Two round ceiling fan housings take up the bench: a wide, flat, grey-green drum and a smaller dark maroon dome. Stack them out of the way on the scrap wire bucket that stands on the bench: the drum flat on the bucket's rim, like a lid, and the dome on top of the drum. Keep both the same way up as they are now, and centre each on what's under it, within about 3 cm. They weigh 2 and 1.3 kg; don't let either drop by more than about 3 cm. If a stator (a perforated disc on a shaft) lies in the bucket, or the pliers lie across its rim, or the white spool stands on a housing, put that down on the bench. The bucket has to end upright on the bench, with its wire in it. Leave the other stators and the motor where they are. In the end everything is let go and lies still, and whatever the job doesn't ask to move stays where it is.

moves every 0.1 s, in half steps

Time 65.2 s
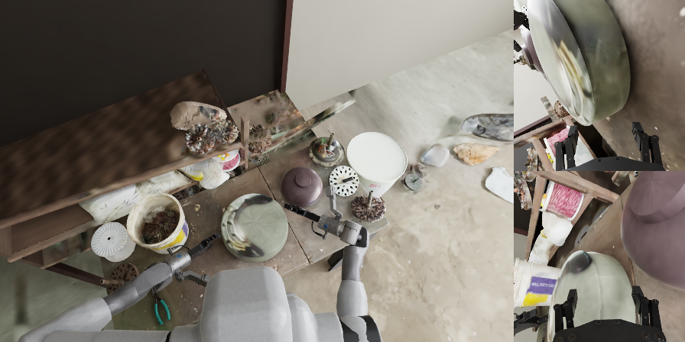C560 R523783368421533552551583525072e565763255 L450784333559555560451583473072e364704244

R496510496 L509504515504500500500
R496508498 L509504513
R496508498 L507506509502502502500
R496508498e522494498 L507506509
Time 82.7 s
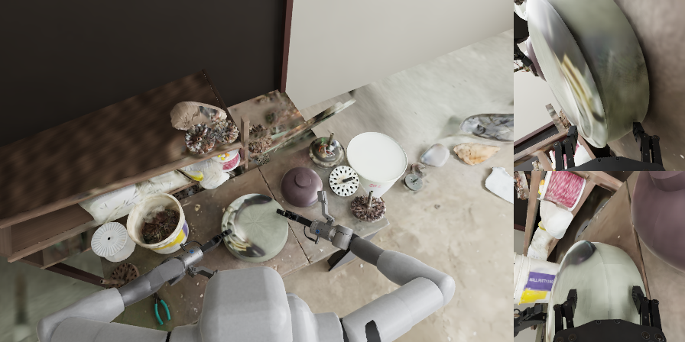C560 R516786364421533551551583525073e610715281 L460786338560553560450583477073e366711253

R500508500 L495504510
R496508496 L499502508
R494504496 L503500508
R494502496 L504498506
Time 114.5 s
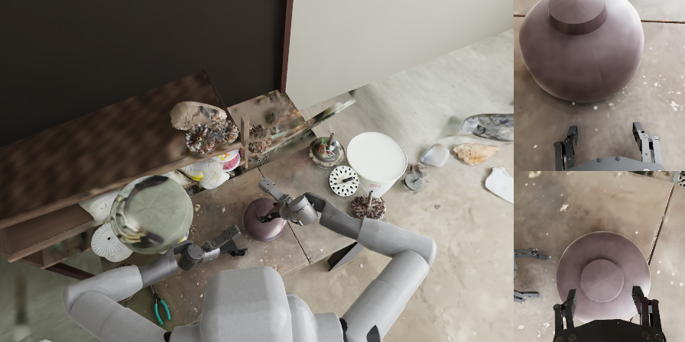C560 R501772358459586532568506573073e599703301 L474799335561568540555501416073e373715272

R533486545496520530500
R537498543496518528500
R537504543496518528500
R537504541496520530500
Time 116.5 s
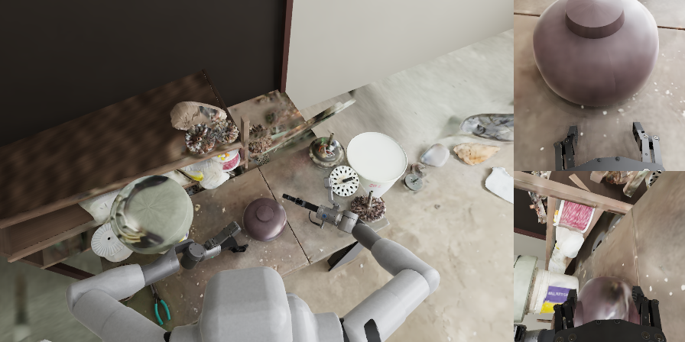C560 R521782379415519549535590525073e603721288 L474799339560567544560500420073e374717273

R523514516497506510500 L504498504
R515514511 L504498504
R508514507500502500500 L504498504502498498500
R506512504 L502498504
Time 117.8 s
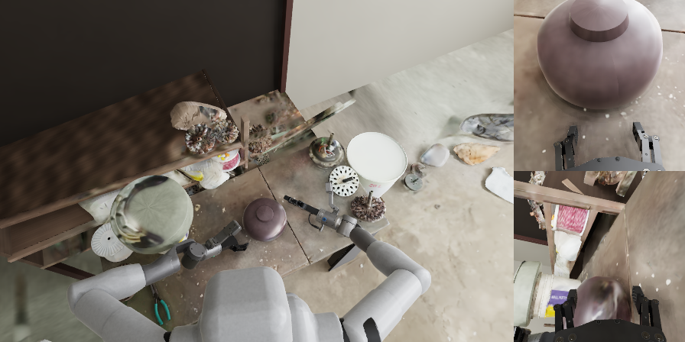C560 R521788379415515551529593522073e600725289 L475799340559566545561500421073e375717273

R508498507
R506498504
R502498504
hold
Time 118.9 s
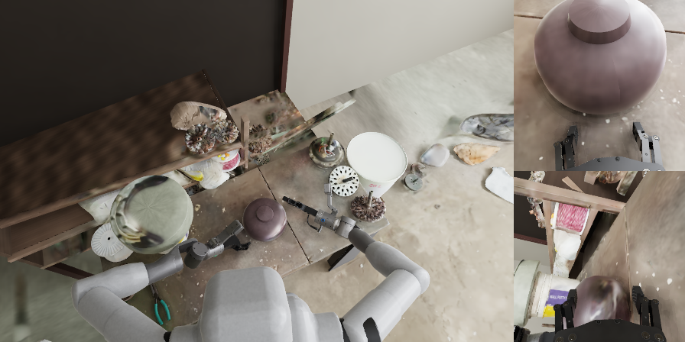C560 R520788379415514551530593523073e600726289 L477800342559566546561500421073e376719275

R476508470 L515504509
R478504472 L515504509
R486506479 L511504509
R491506485 L508502507
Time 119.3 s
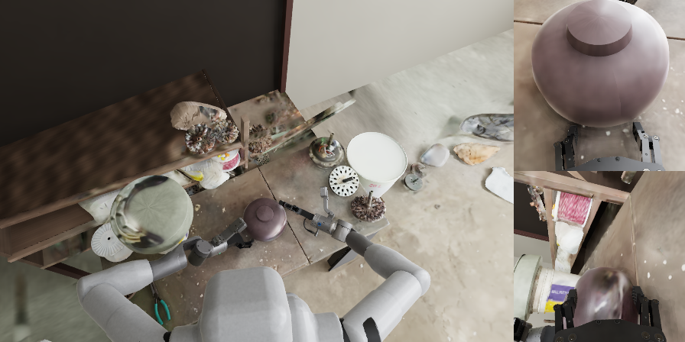C560 R516789374414513550528593524073e600726288 L480800344559566546561500421073e378720278

R493506489 L504502502
R495506490 L506504502
R495506492 L506502502
R493506489 L506502502
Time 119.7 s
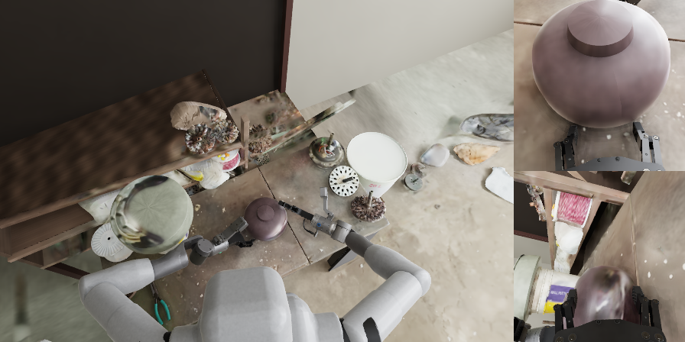C560 R516789374415514551529593524073e601726288 L481800345559566546561500421073e379720278

R489506485 L504502502
R487506483 L504500500
R483506481496494504500 L504500500
R482504479496494504500 L506498500
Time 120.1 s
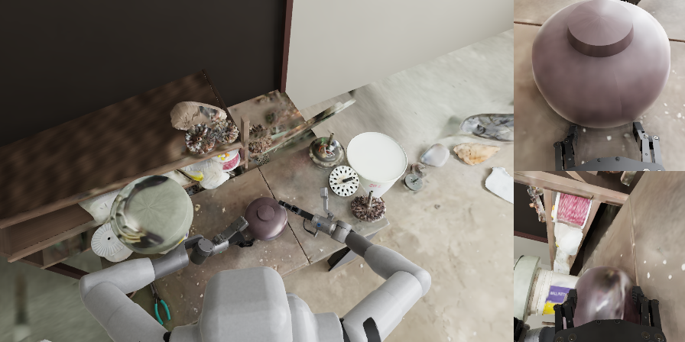C560 R516789374415514551529593524073e601726288 L481800345559566546561500421073e379721279

R478504474496494504500 L508496503
R474506472496492504500 L508494503
R470506470496490504500 L510492503502500496500
R466504467496490506500 L512490503
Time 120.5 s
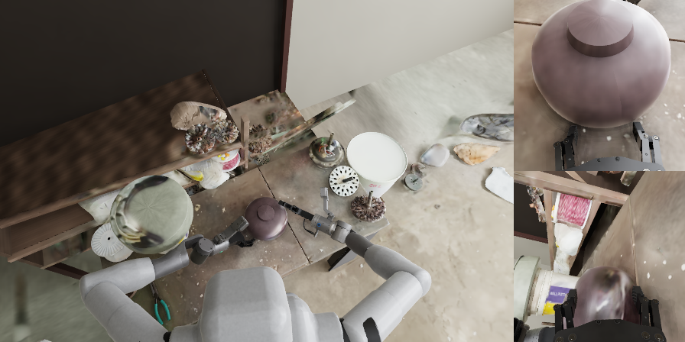C560 R516789375415514552530592524073e601726288 L481800345559567546562500421073e379721279

R466504467494490506500 L510492503
R466504467494490506500 L510492503
R466504467496490506500 L510492503
R466504467496490504500 L510492503
R466504467496490504500 L510492503
R466506467496490504500 L510492503
R466506467496490506500 L510492503
R466504467494490506500 L510492503
R466504467494490504500 L510492503
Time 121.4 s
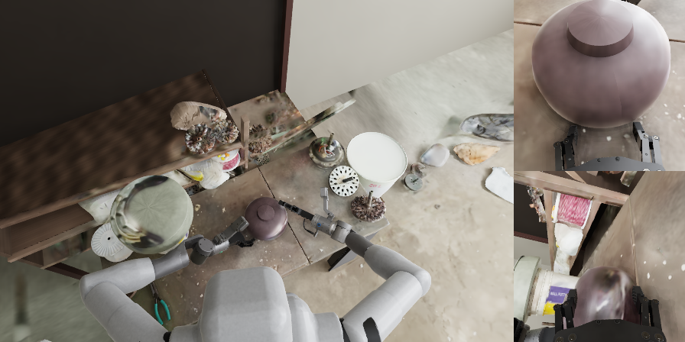C560 R516789375415514552529593524073e601726288 L481800345559567546562500421073e379721279

R467506465494490504500 L510492503
R467504465496490506500 L510492503
R467504465496490506500 L510492503
R467504465496490506500 L510492503
R500500500500500500500 L500500500500500500500
hold
R496500496
R496502496
R496502496
R498506494496498502500 L502502500
R501510490494496502500 L502504500
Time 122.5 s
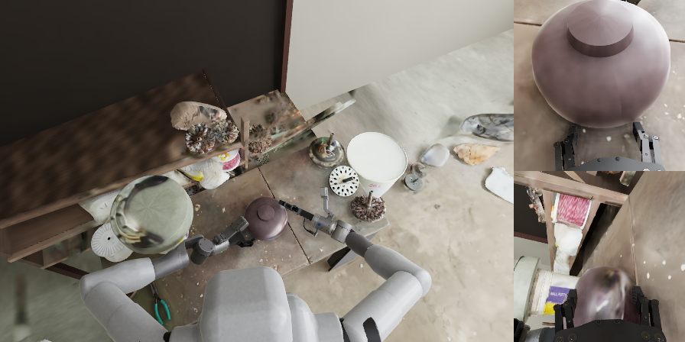C560 R516789375415514551529593523073e601726288 L481800345559566546562500421073e380721279

R497508490496496502500
R493504489 L502502500
R489502487498496502500 L502500500
R485502485498494502500 L504498500500502498500
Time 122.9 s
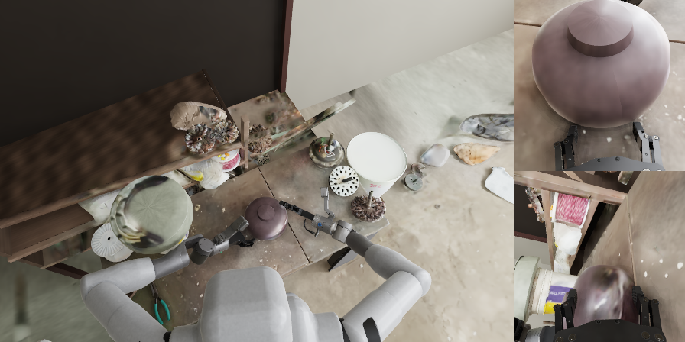C560 R517789374415514551529593522073e601726288 L481800345559566546562500421073e380721279

R481502483498494504500 L506496500
R477502480498494504500 L506496500
R474502476496492504500 L508494501502500498500
R472502474496492506500 L510492503
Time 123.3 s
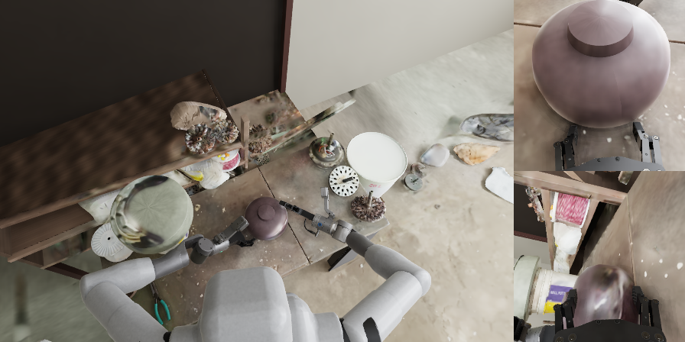C560 R517789374415514551529593523073e601726288 L481800345559566546561500421073e380721279

R472502474496492506500 L510492503
R472502474496492504500 L510492503
R472502474496492504500 L510492503
R472502474496492504500 L510492503
R472502474496492504500 L510492503
R472502474496492506500 L510492503
R472502474498492506500 L510492503
R472502474498492506500 L510492503
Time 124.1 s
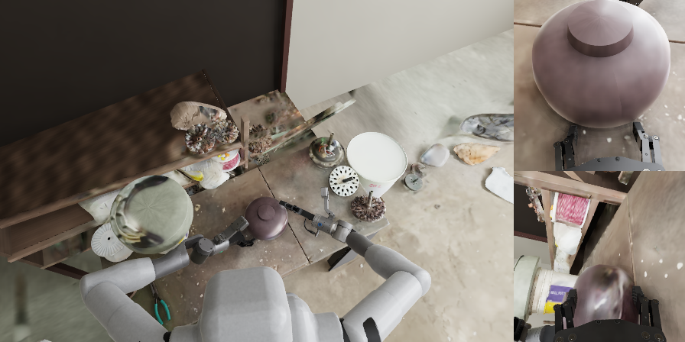C560 R517789374415514551529593523073e601726288 L481800345559566546562500421073e380721279

R472502474496492504500 L510492503
R472502474496492504500 L510492503
R472502474496492504500 L510492503
R472502474496492504500 L510492503
R472502474496492504500 L510492503
R476502478498492504500 L510492503
R479502480498494504500 L510492503
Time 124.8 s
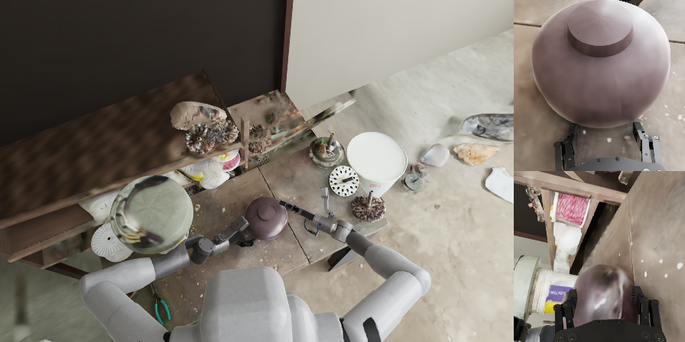C560 R517789374415514551529593523073e601726288 L481800345559566546562500421073e380721279

R479502480496494504500 L510492503
R477502480496494504500 L510492503
R477502480498494504500 L510492501
R477502480498494504500 L510492501
R477502480498494504500 L510492503
R477502480498494504500 L510492503
R477502480496494504500 L510492501
R477502480496494504500 L508492501
R477502480498494504500 L510492503
R477502480498494504500 L510492503
R477502480498494504500 L510492501
R478502478498494504500 L510492501
R478502478498494504500 L510492503
R472498476496492504500 L514486505504502496500
R464494471496490506500 L517480507504502494500
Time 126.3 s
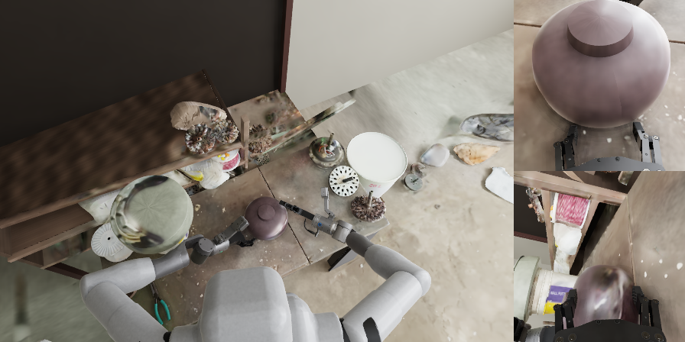C560 R517789375415514551529593523073e601726288 L481800345559566546562500421073e380721279

R456492467497488508500 L521474510504502494500
R451492462497486510500 L523470512507502492500
R447492458495486510500 L525468512507502492500
R441490455495484510500 L529466512507502490500
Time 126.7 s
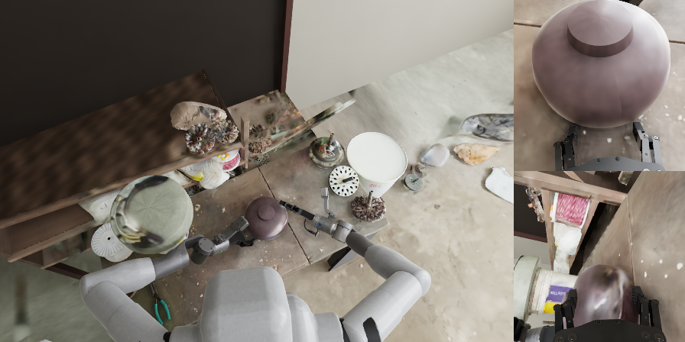C560 R517789375415514551529593523073e601726288 L481800345559566546562500421073e380721279

R441482455495484510500 L527458512507502490500
R441474453495484510500 L525450512507502492500
R441460453495484512500 L523438512509504493500
R443452456495486512500 L525424514511504491500
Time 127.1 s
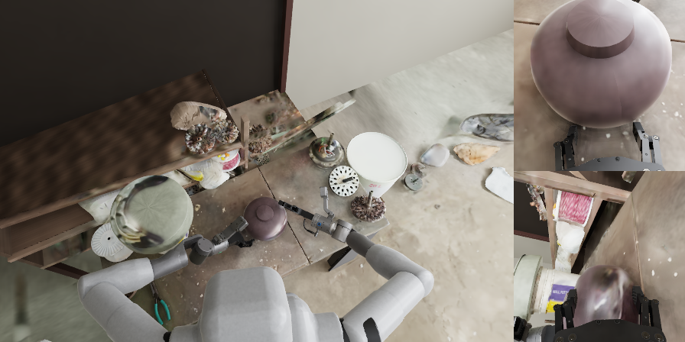C560 R515786374415515550529593522073e602724287 L480798344558567546562500421073e378719278

R443440456497486512500 L523410514511504491500
R441430453497486510500 L519402511509504491500
R437420453497486510500 L513392513511504491500
R433414453497486510500 L509388511511504491500
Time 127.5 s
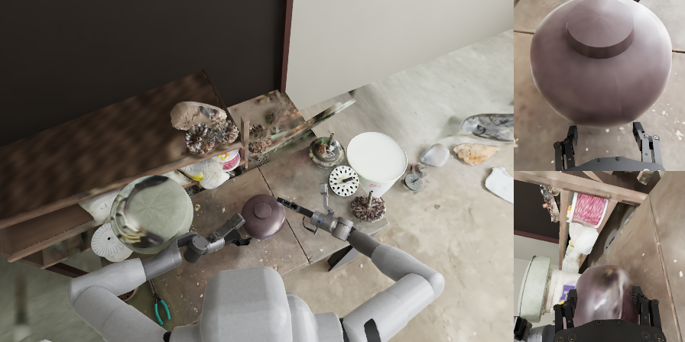C560 R513775372415515550529593522073e607719284 L478788343559567545561499421073e375714275

R431414453497486510500 L507388511511504491500
R432412451499486510500 L505390510511504491500
R430412451499486510500 L501390510511504493500
R428412450499486510500 L497392510511504493500
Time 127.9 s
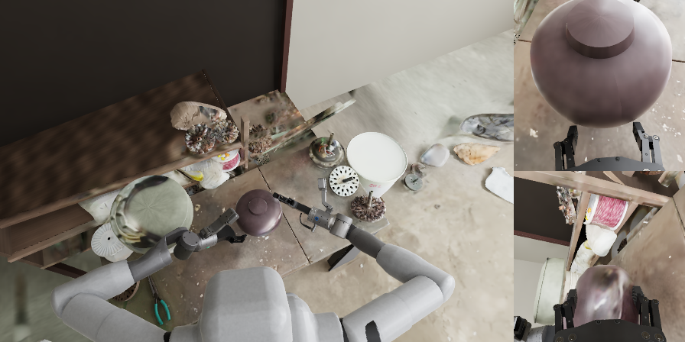C560 R509762371415515551529593521073e610714282 L473774342559567544561499421073e370708269

R424414450499486510500 L495394512511504493500e482480469
R424414450499486510500 L493396512511504493500e484482467
R421416452499484510500 L491400511511504491500
R417416452499484510500 L487402511511504493500
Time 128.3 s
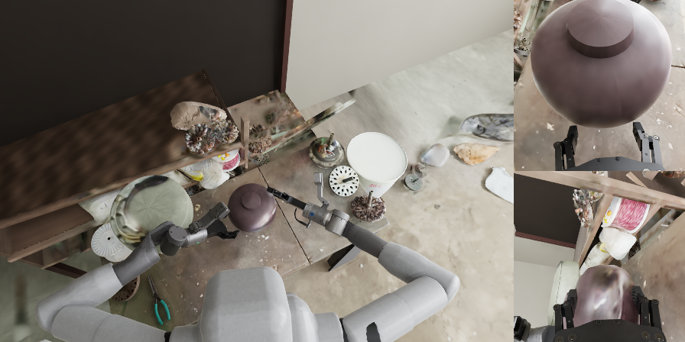C560 R503749371416514552529593521073e611711282 L467761342560567544560498420073e367703262

R415416451499484508500 L483404511510504495500
R415416451499484508500 L483406511510504495500
R412418449499484508500e489516515 L479408510511504493500
R410420449499484508500e485522519 L477410508510504495500
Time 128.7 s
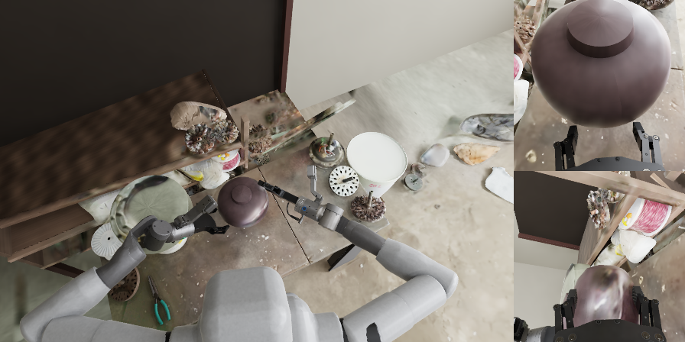C560 R495736371416515553530593521073e610710284 L459748342560566544560499420073e365699255

R408424447499482510500 L476416504508504495500
R408426445499482510500 L474418504508504495500
R406424443501482508500 L472420500508504495500
R404424441501480508500 L472422498508502497500
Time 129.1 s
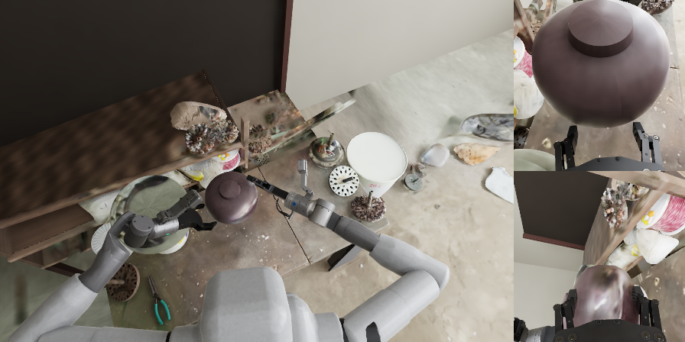C560 R485726370416515552530593520073e607712289 L449737341560566544560499420073e364696247

R402428438501478508500 L470428494506500496500
R400430438501478508500e459534537 L468432494508500495500
R399434436501478508500e451542538 L465438491508500497500
R397440434501476510500 L463442487506500496500
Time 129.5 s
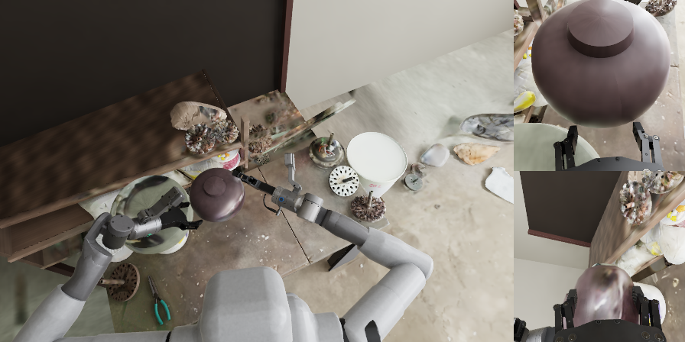C560 R474716369415515550529593522073e600716296 L439728339559566546563499422073e364695239

R395448434501474508500 L461448487506500496500
R393452436502474506500 L461450489506498496500
R393458436500474506500e429536543 L461458487506496496500
R393462436500474506500e423544538 L461462487506496496500
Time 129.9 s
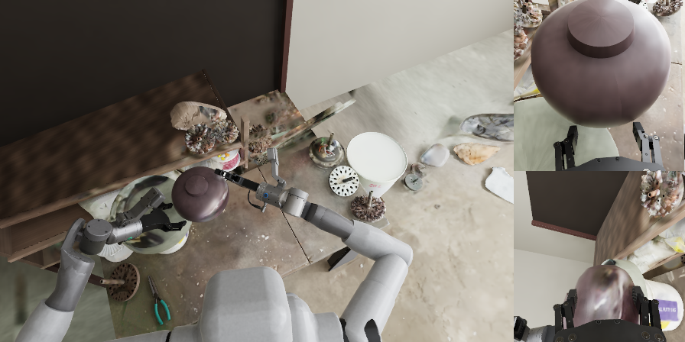C560 R460710368412514545527593524073e589720303 L427723336556566550567499426073e364694230

R393466436499474508500 L459466489506498498500
R393470436500474506500 L459468491506498498500
R391474434500474506500 L459474491506498496500
R391478434502474506500e414532524 L459478491506498496500
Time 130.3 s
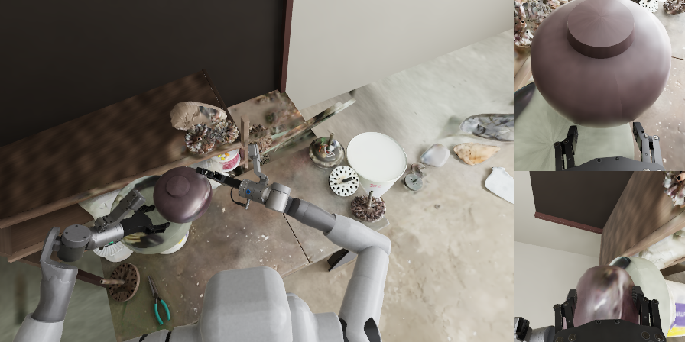C560 R446708367409514540525593526073e577723310 L414720334553566553571499430073e366694223

R391484432502476504500e410538517 L459484491506500496500
R393488430498478506500 L459486491506502496500e508486473
R393492426500478506500 L459492491504502496500e508484479
R393494424500478506500 L459496491
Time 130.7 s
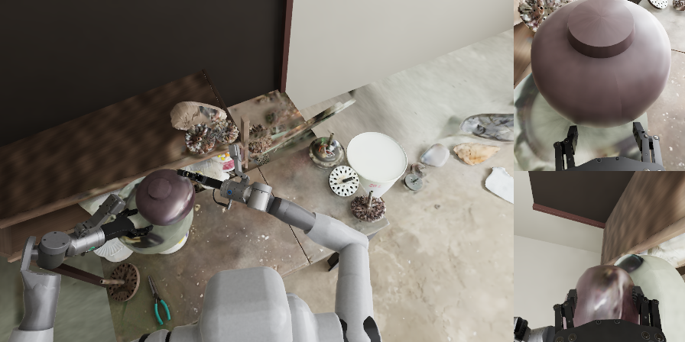C560 R431709366408514536524593526073e563728313 L401721331551566555573500432073e368692217

R395498424500480506500e422520502 L460500493504506496500
R398498422500482506500e422522498 L462504495504506496500
R410504423498482506500 L472508496502508496500
R417502426500484506500 L480506498504508496500
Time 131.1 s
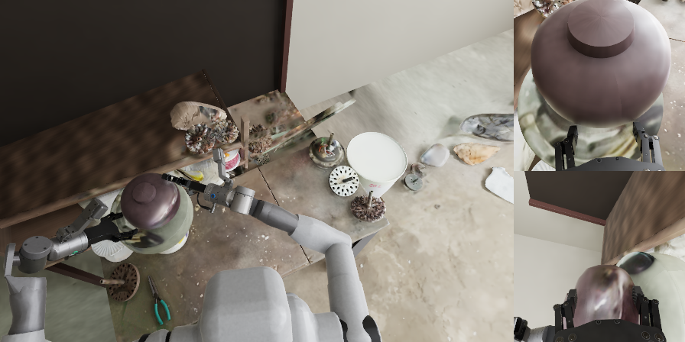C560 R419712364408514536524593526073e552730313 L388725330551566555573500432073e368691215

R427502428500484506500 L490504501504508494500
R435502429500484506500 L496504500504508494500
R445498432500484506500 L506500502504508496500
R453496432500484506500 L514498503504508496500
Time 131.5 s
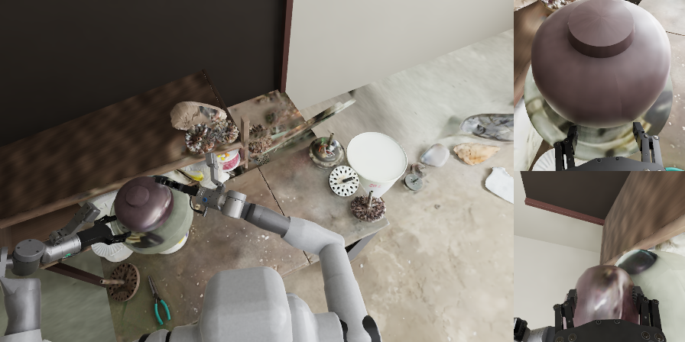C560 R414716363408514537525593526073e547731313 L383728329551566555573500432073e368691215

R457494433500484506500 L518496505504508496500
R459496433500484506500e488494503 L522498506504508496500
R470494452502488504500e496490506 L518496505504506496500
R482494467502490502500 L514492503502504498500e500488502
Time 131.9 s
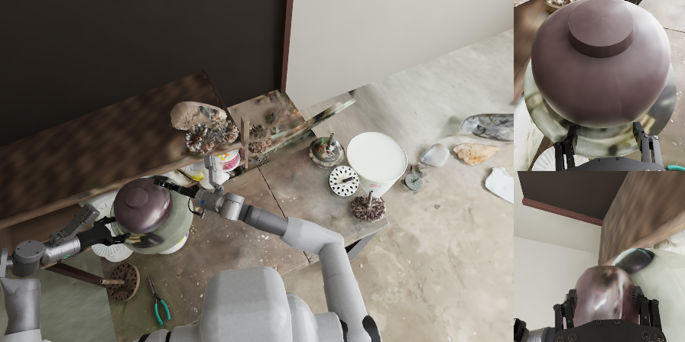C560 R412719363409515538525593526073e547730313 L381730328551566554573499432073e368691215

R491492481500494502500 L508490503500502500500e500486502
R498494496500498500500 L500488502500500500500
R506488504 L493486491
R513484511 L485488483
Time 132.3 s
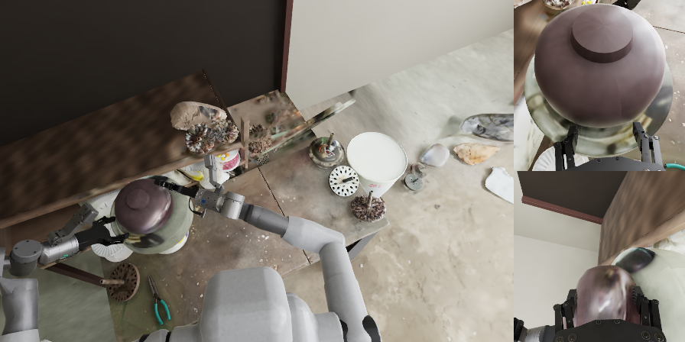C560 R413718363408515537525593526073e548729314 L381728327552566554572499431073e369689215

R515490515 L481494483
R515494515 L483494487
R511494511 L485496487
R511494513 L487496489
